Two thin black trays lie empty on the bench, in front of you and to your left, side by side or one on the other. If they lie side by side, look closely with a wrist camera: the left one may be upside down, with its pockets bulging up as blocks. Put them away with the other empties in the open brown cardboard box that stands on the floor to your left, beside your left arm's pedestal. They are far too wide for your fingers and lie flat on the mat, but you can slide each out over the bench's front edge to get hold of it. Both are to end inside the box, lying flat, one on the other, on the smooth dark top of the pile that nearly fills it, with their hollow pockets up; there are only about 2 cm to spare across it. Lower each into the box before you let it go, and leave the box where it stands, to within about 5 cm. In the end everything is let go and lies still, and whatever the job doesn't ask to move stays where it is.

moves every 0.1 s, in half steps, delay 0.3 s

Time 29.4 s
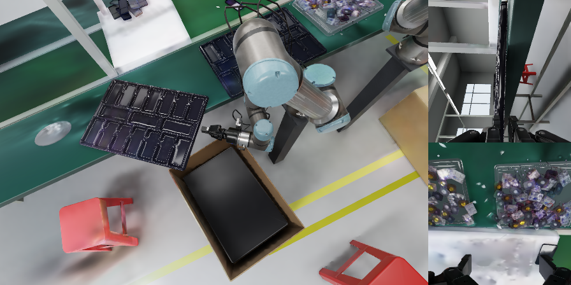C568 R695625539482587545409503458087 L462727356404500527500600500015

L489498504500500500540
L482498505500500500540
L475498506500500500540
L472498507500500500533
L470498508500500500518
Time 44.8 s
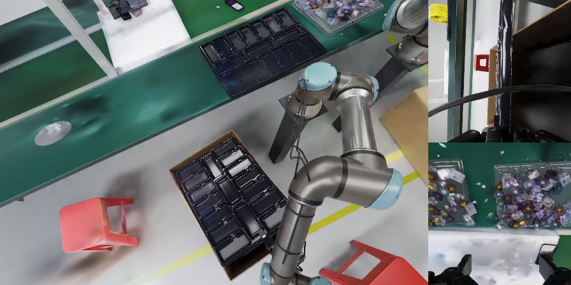C568 R695625539482587545409503458087 L524754244449531580517595474014

L496536503
L496532503
L496530503
L496526500498500499490
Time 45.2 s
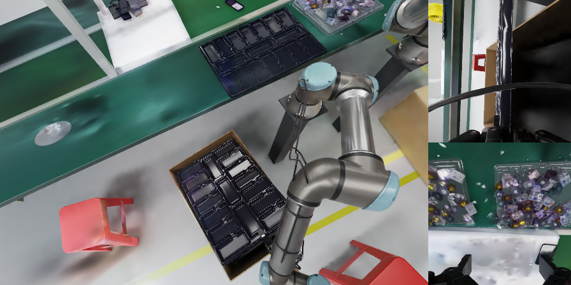C568 R695625539482587545409503458087 L524759245450532580517595473014

L496524500
L496522500
L496518500
L496518500
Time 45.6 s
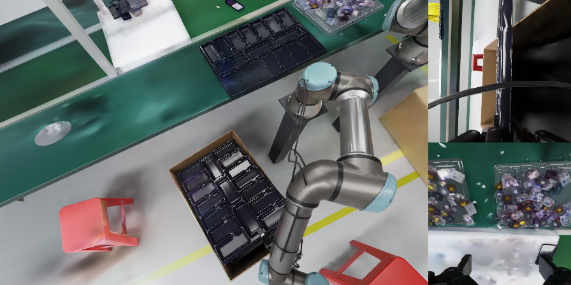C568 R695625539482587545409503458087 L523763245450532580517595473014

L497516501
L498514499
L496512498
L496512498
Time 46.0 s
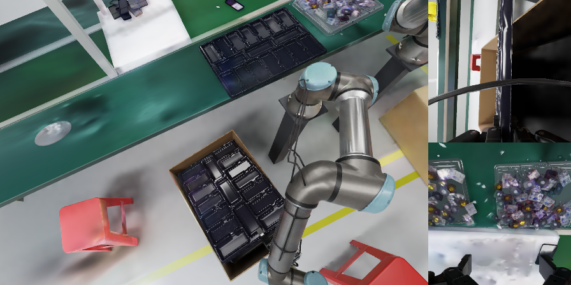C568 R695625539482587545409503458087 L523765246450532580518595473014

L496510498
L496510498
L496508498
L496508498
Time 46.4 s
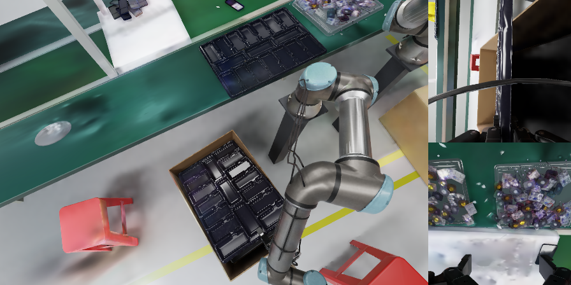C568 R695625539482587545409503458087 L523767246450532580518595473014

L496508498
L496508498
L496508498
L496506498497500501490
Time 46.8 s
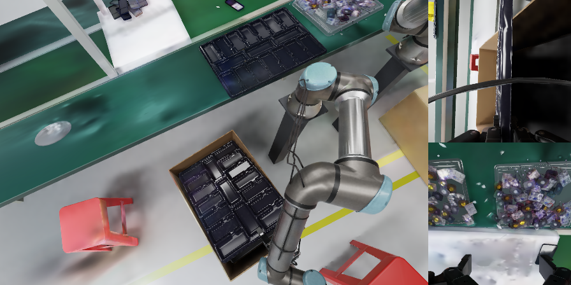C568 R695625539482587545409503458087 L523768246450532580518595473014

L496506498
L498506499
L498508499
L498506499
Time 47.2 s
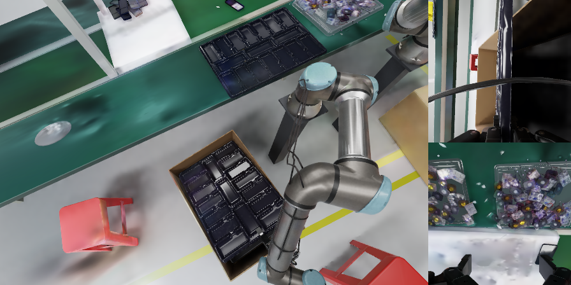C568 R695625539482587545409503458087 L523769246450532580518595473014

L498504499
hold
hold
hold
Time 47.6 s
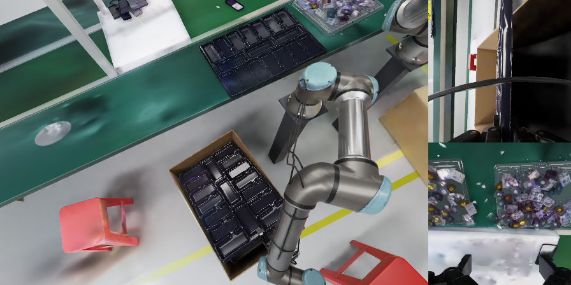C568 R695625539482587545409503458087 L523770246450533580517594472014

hold
L498500499500502500540
L498500499500502500540
L498500499500500500540
L500500500500500500540
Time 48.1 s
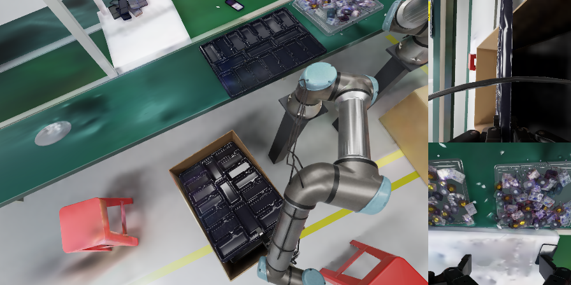C568 R695625539482587545409503458087 L523771246450533580517594472014

L500500500500500500540
L502500501500500500540
L502500501500500500534
L502500501500500500534
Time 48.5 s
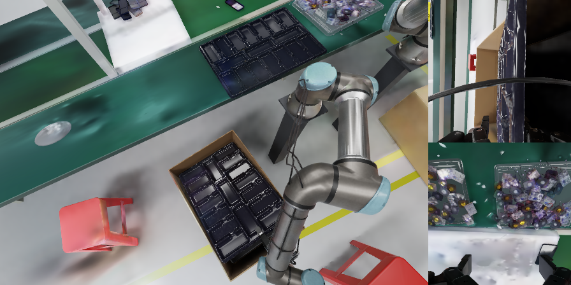C568 R695625539482587545409503458087 L522771246450533580517594472048

L502500501500500500522
L500500500500500500508
hold
hold
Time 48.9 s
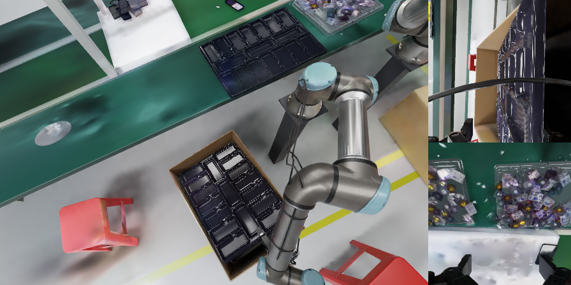C568 R695625539482587545409503458087 L522771246450533580517594472083

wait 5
L500508500495500496500
L499518502492500494500
L498528504482500487500
L496534503473500483500
L497538501464500479500
L500542500457500473500
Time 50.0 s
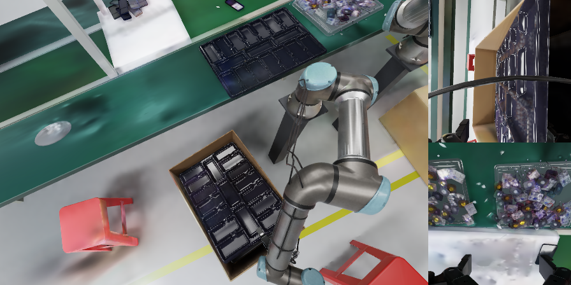C568 R695625539482587545409503458087 L523772246450535580518594471088

L501544498454500472500
L501546498452500471500
L501536498462500478500
L499536497462500478500
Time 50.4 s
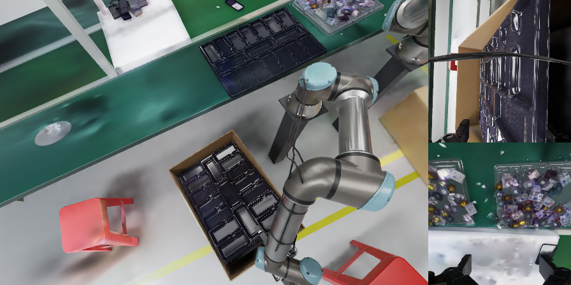C568 R695625539482587545409503458087 L522777246454549574526587459088

L502538496461500475500
L502542496461500475500
L502544496459500474500
L502542496464500479500
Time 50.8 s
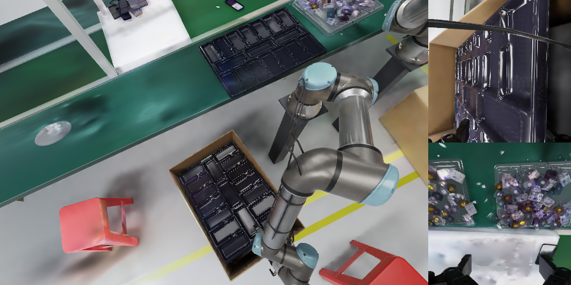C568 R695625539482587545409503458087 L523782246460566564535575444088

L501542494465500479500
L501542494467500480500
L501540494471500482500
L503540495471500482500
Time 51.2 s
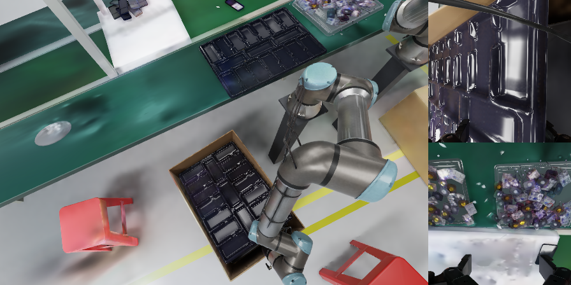C568 R695625539482587545409503458087 L523788246468579552542561433088

L503542495473500483500
L503538495475500486500
L503540495475500486500
L503542493477500487500
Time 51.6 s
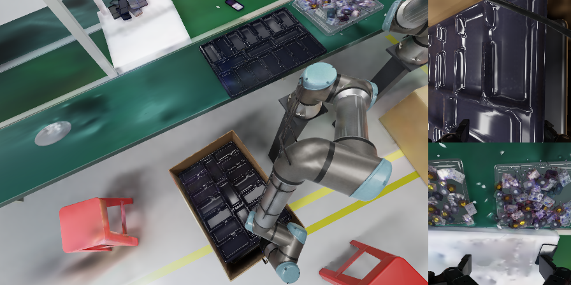C568 R695625539482587545409503458087 L523793245475587542546549426088

L504540495479500488500
L505544498484498488500
L505544498485498489500
L505546498487500490500
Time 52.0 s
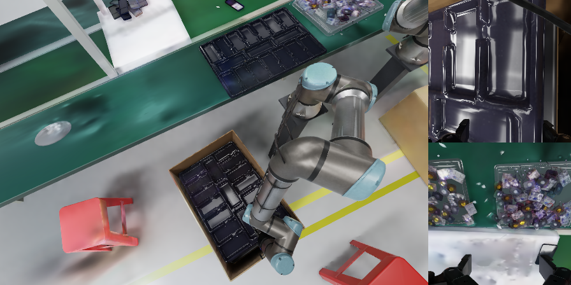C568 R695625539482587545409503458087 L523797244480592532548538421088

L505546498486500491500
L505544498485500491500
L505542498483500490500
L504534497483500490500
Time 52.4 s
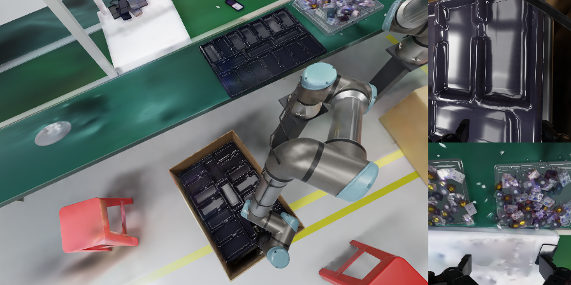C568 R695625539482587545409503458087 L524802243484595526550530419088

L503524499484500488500
L507518494484500488500
L510514489482500487500
L513512486480500486500
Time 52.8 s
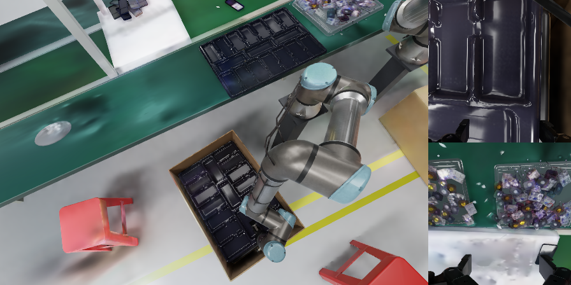C568 R695625539482587545409503458087 L524807242488597519551523417088

L515512483478500485500
L512498488483500490500
L508484493488500492500
L505476498494500495500
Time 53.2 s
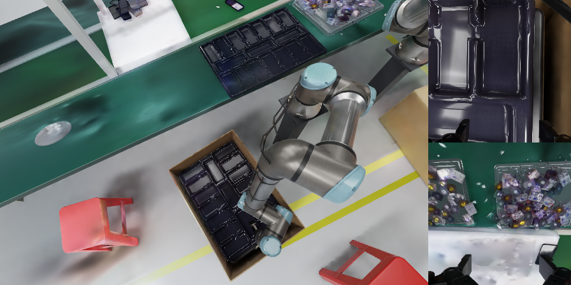C568 R695625539482587545409503458087 L525808241493599512552514416088

L501464498
L497460501
L497458505
L497456507502500501500
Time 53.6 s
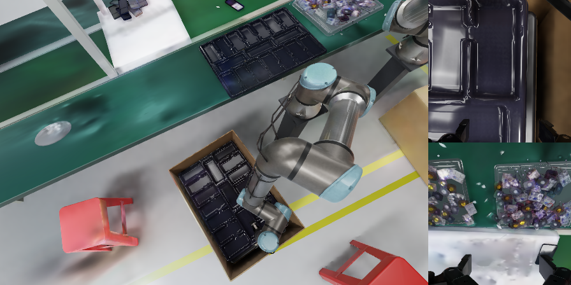C568 R695625539482587545409503458087 L526808240497600506553507415088

L497466505
L498476504
L498486504
L499492502
